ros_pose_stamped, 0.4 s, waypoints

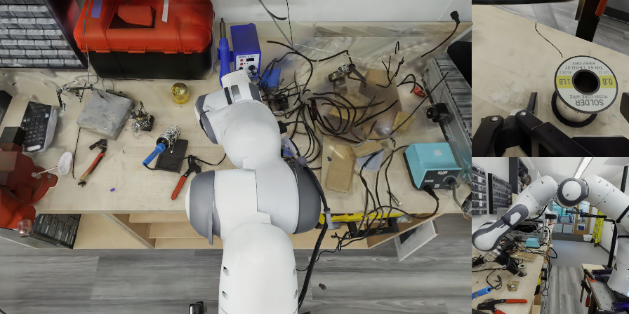R 539 -72 24, -67 -31 -67, -42 91 1, 84. Camera 151 28 936, 45 0 -89, 0 -100 0
pose: {position: {x: 0.5393, y: -0.0719, z: 0.0237}, orientation: {x: 0.200, y: -0.891, z: 0.086, w: 0.398}}
gripper: {position: 0.0844}

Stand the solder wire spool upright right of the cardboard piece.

pose: {position: {x: 0.5629, y: -0.0618, z: 0.1008}, orientation: {x: 0.204, y: -0.910, z: 0.077, w: 0.353}}
gripper: {position: 0.0842}
